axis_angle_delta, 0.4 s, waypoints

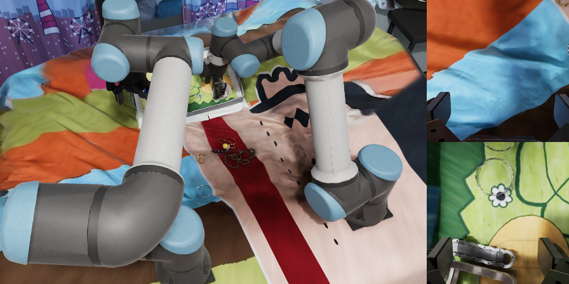R 583 -20 80, 16 9 -98, 98 7 17, 68. L 334 284 325, 1 1 -100, -64 -77 -2, 85. Camera -489 377 1104, 61 -23 -76, -35 -94 0

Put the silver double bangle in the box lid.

right position: -5.6 3.0 3.1; rotation: 0.34 0.19 0.92 14.7; gripper: 2.8
left position: 0.0 0.0 0.0
